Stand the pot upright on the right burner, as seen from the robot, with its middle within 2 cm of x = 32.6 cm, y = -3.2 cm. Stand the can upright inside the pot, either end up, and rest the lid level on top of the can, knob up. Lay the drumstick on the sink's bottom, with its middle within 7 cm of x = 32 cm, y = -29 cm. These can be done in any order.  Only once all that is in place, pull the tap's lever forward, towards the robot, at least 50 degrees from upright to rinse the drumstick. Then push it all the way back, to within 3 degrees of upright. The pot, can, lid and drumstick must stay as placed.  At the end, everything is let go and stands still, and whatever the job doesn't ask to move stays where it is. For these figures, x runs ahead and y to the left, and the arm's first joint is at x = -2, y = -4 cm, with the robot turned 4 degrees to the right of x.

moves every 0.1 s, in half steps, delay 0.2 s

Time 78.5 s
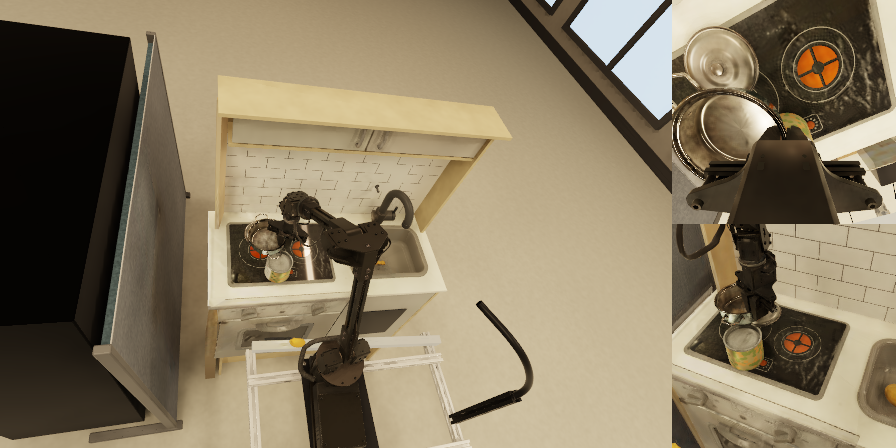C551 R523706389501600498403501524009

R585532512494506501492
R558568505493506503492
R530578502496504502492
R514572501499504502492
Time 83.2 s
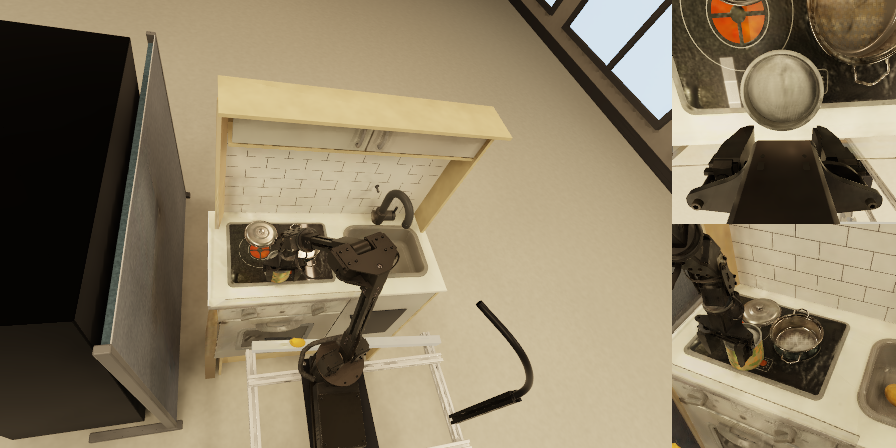C551 R521714367501600499401501486055

R496506526503502502500
R499500522500502500500
R500498517
R502500511
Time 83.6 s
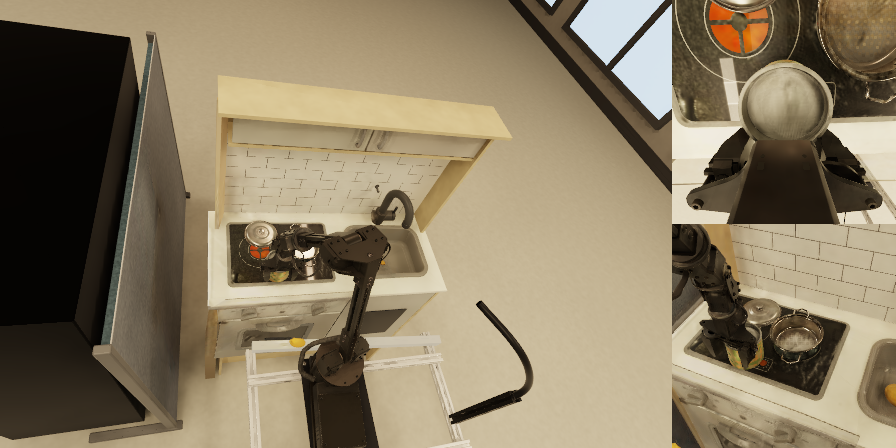C551 R520716370500600500401500484055

R503500507
R504500505
R502500504
R502500504
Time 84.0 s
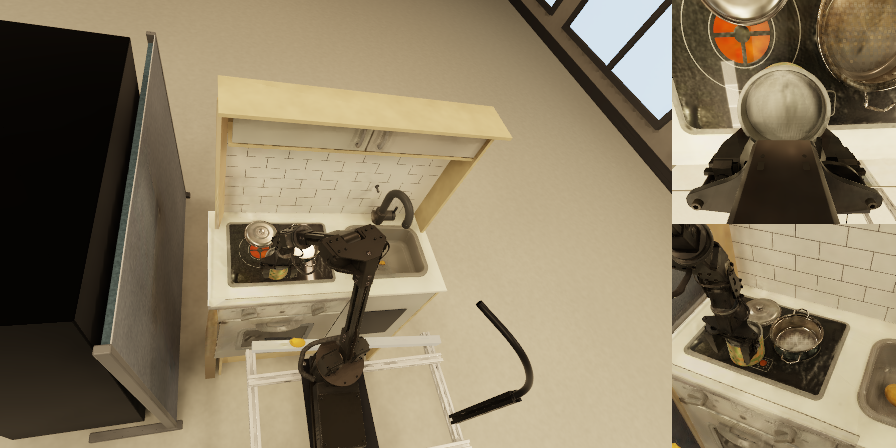C551 R519716372499600501401500485055

hold
hold
hold
hold
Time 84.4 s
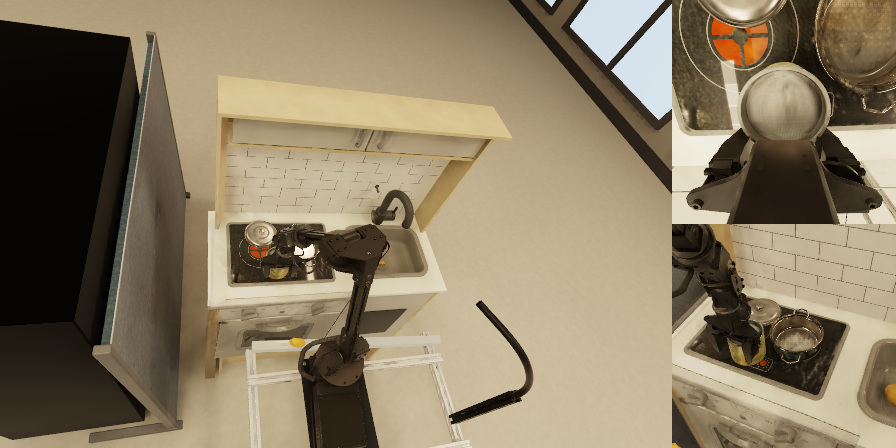C551 R520716373500600501401500485055

hold
R499498494500492500500
R496496492502484501500
R496496495502484501500
R496498499502484501500
R499502504500492500500
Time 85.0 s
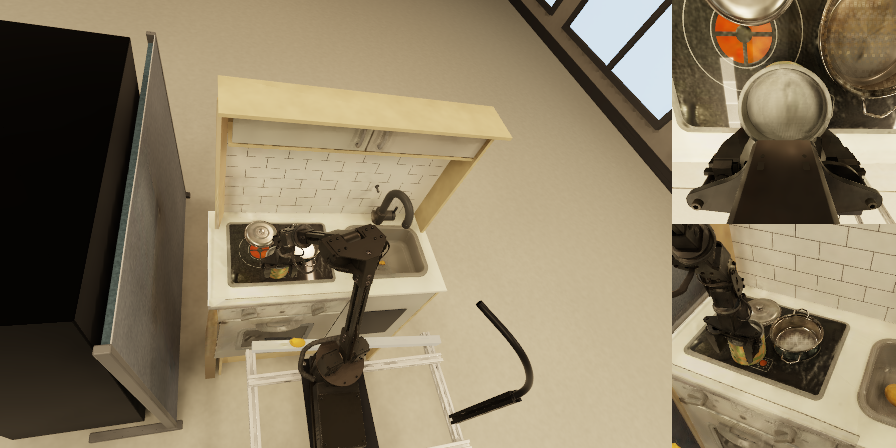C551 R520716372500600501403500478055

R500504510498500499500
R499500512
R499500512
R498498506
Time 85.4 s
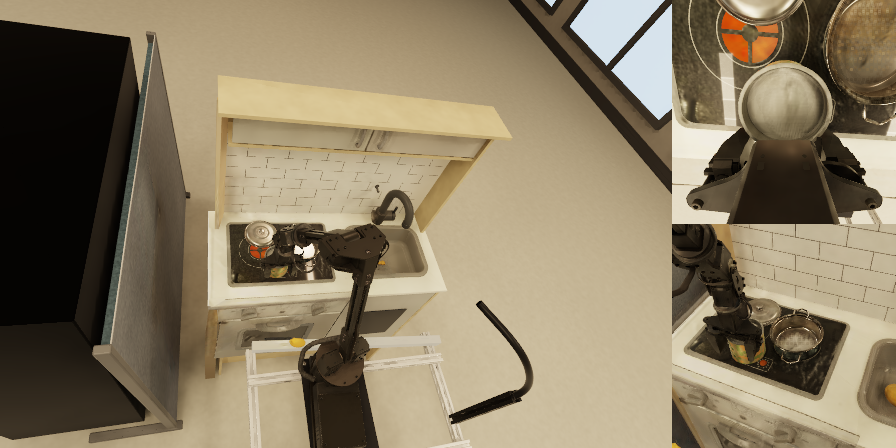C551 R520716374500600500403500474055

hold
hold
hold
R500500500500498500496
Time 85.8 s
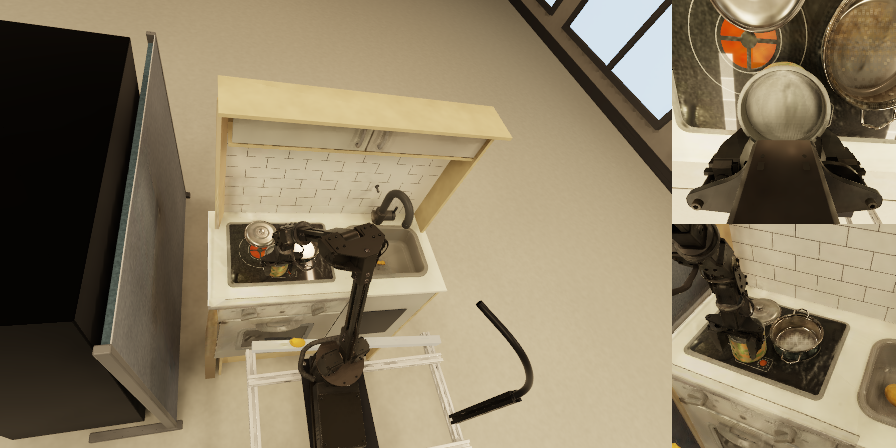C551 R520716374500600500403500475055

hold
hold
R498500499500500500507
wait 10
R497482508505500504500
R493466513510500507500
R495448511509500504500
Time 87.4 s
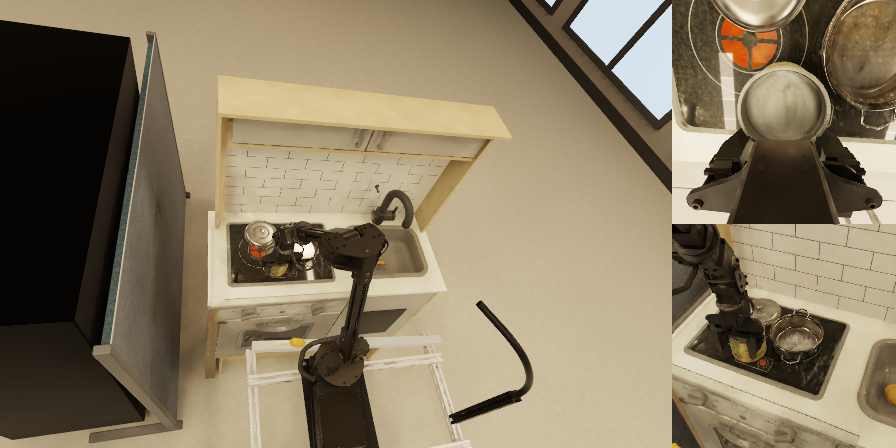C551 R520716374500600500403500474054

R497432510508498503500
R501434508504500501500
R504440508502502501500
R518464516500500500500
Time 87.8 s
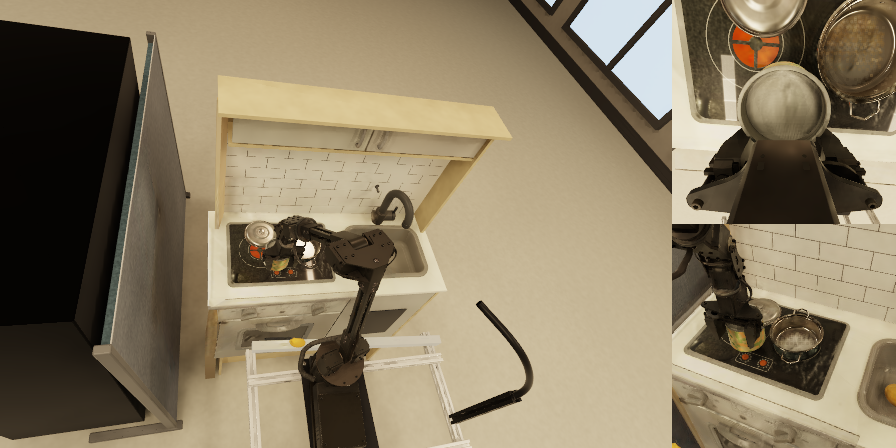C551 R519708375499600501404499474054

R533484526498500499500
R554506542
R564520554497502498500
R564522554496504499500
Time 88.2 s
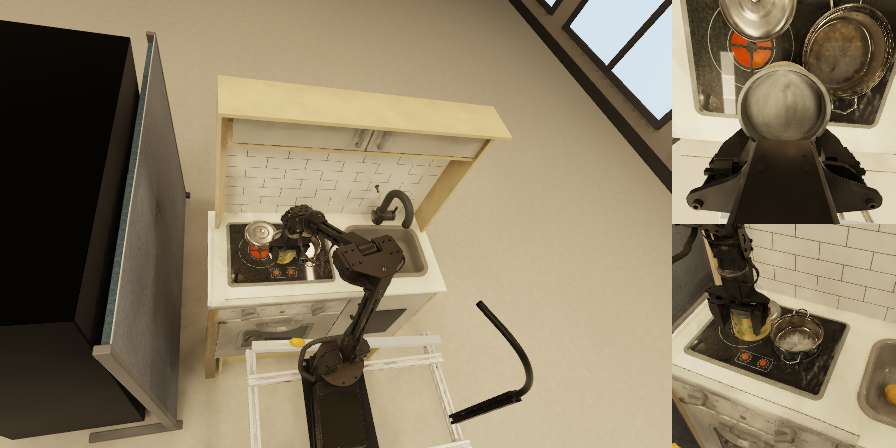C551 R524702379499600500404499471054

R560518551
R542510541504504501500
R527506532506502502500
R511504518
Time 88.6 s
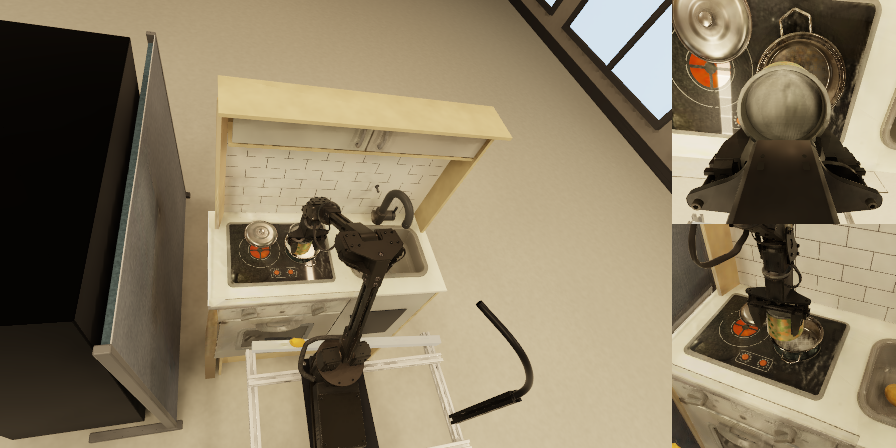C551 R533705387500600499404500472054

R506500512
R504500505
R501498506
R502498504
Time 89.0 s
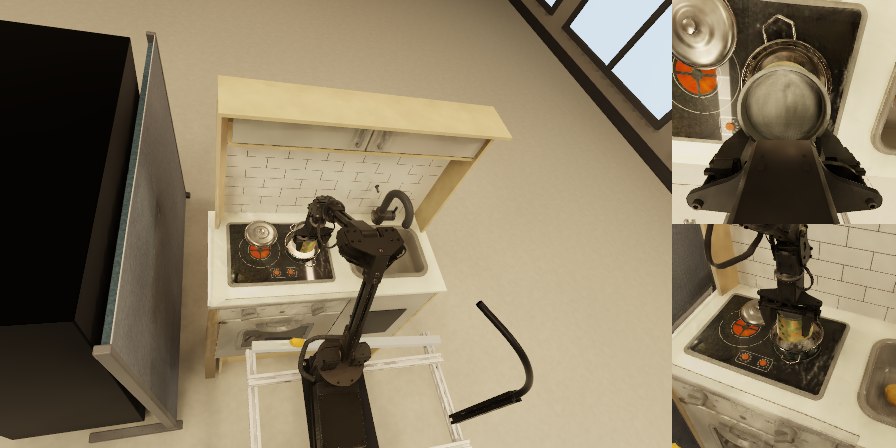C551 R536706389500600499404500472054

R502498504
R502500504
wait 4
R502520494497500498500
R503542485492500497500
R502552484491502499500
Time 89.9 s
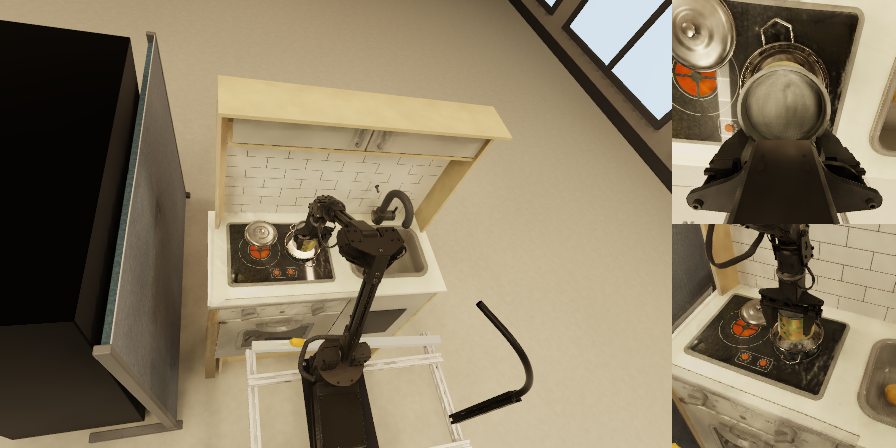C551 R536706390500600500404500472054

R498548489
R498534496500502500500
R500522497
R501510496
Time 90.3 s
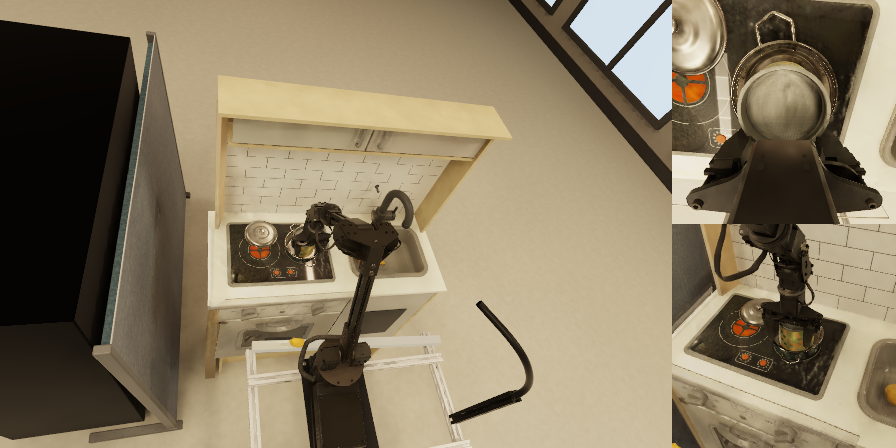C551 R536714390500600500404500472054

R500506493
R499502494
R499504494
R499504494
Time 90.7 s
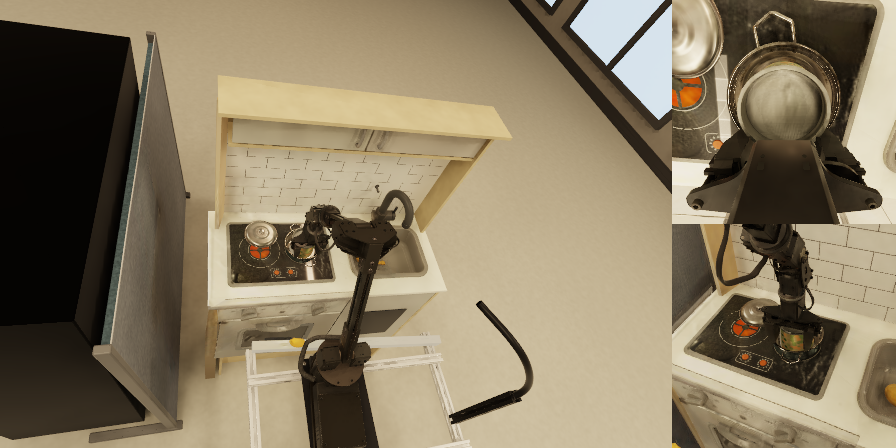C551 R536715390500600500404500472054

R500504493
R499502494
hold
R500502497500500500514
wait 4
R501488498506500502500
R505480496510502503500
R500458500508500503500
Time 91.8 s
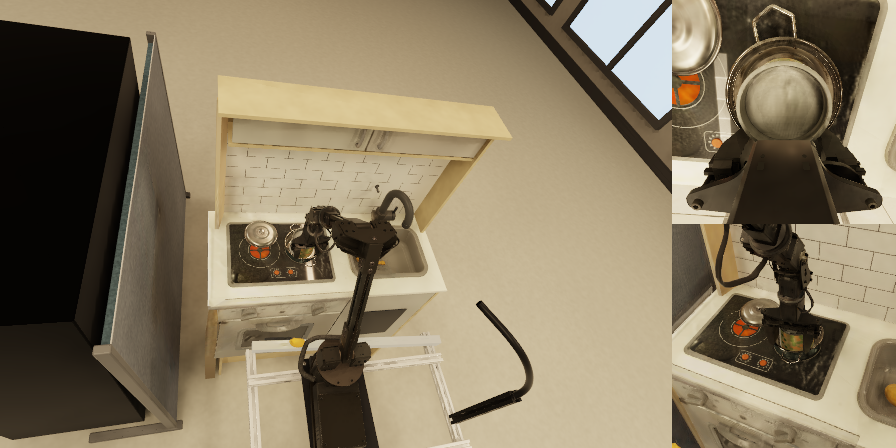C551 R536716389500600499404500472055

R499440509
R474446518502502501500
R452460529501502498500
R422486540498506499475
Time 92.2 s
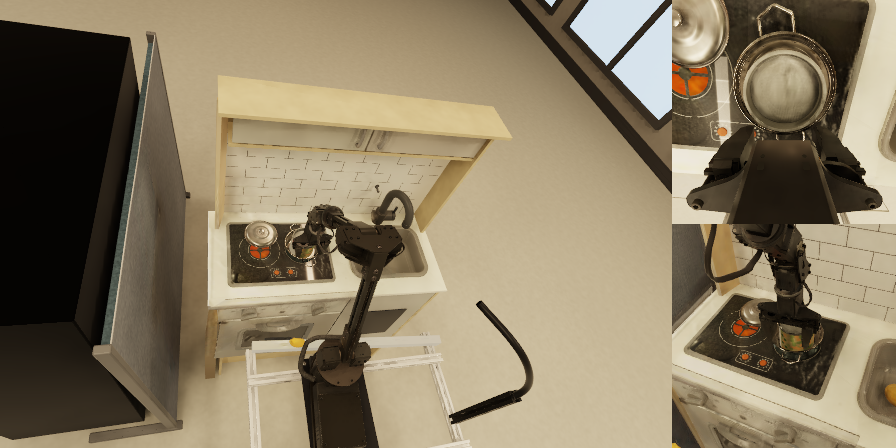C551 R536710389500600502404500473055

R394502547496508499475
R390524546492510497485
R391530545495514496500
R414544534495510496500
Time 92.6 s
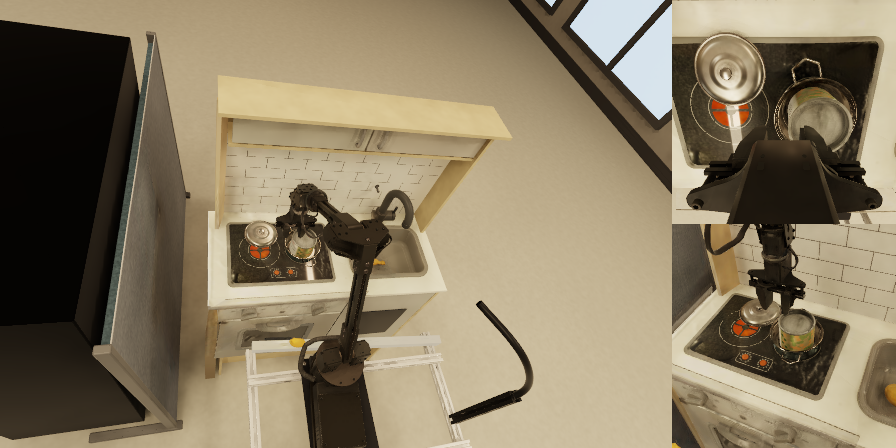C551 R522706398499600501401499483031

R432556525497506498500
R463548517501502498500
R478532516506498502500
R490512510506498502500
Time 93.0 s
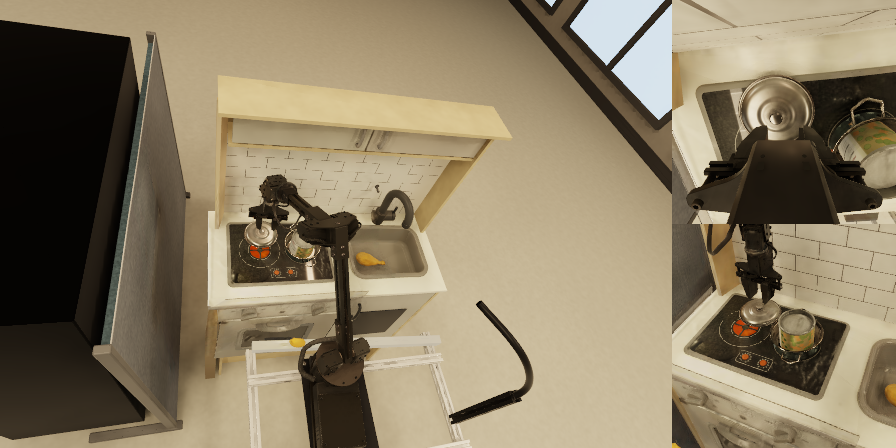C551 R506715404501600498400500491031

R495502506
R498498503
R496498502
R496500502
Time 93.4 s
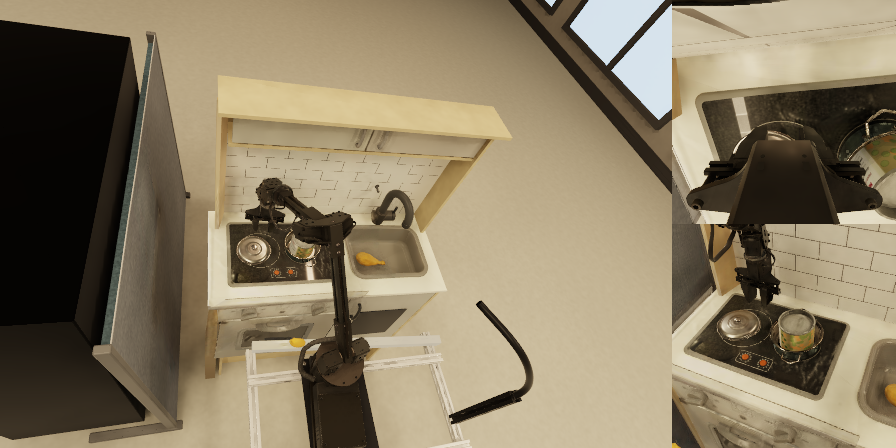C551 R506717405500600500400500491031

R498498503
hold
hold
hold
